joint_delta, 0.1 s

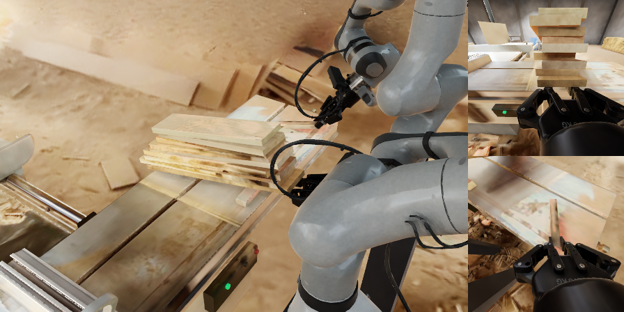R joints -33 6 -8 -159 86 141 25, 332 -425 34, 53 35 -77, 57 -82 1, 22. L joints -1 -56 -112 -169 42 152 28, 223 2 94, 97 1 -24, 1 -100 0, 39. Camera -166 848 866, 45 -67 -59, -83 -56 0

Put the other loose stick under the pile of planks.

R529490523528405485563478 L500500500500500500500499
